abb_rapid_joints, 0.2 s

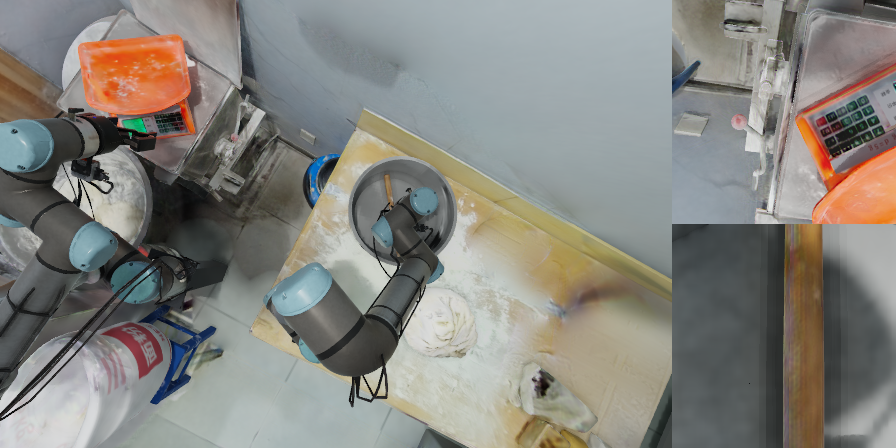R joints 59 -79 123 -133 -90 -59, 465 -398 46, 0 0 -100, -47 88 0, 60. L joints 71 -127 112 -102 -81 -15, 371 328 412, 46 0 -89, 3 100 2, 87. Camera 213 -137 1252, 12 -6 -99, 33 -94 10
T_ROB_R: MoveAbsJ [58.9,-79.5,122.7,-133.5,-89.9,-59.3], vmax, fine, tool0;
T_ROB_R: g_MoveTo 60.3;
T_ROB_L: MoveAbsJ [71.2,-126.5,112.4,-102.0,-81.4,-14.9], vmax, fine, tool0;
T_ROB_L: g_MoveTo 87.5;

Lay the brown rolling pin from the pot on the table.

T_ROB_R: MoveAbsJ [58.9,-78.9,123.0,-134.3,-89.9,-59.3], vmax, fine, tool0;
T_ROB_R: g_MoveTo 60.5;
